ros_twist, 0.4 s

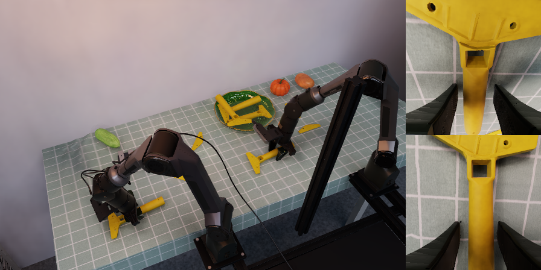R 243 -58 14, 4 15 -99, 100 4 5, 40. L 215 482 17, 13 -34 -93, 99 7 11, 40. Camera -459 557 1016, 64 -29 -71, -42 -91 0

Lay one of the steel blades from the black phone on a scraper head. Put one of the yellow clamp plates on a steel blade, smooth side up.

right_twist: {linear: {x: 0.018, y: -0.058, z: 0.132}, angular: {x: -0.06, y: 0.02, z: -0.02}}
right_gripper: {position: 0.041}
left_twist: {linear: {x: 0.032, y: -0.002, z: 0.121}, angular: {x: 0.10, y: -0.09, z: -0.36}}
left_gripper: {position: 0.029}
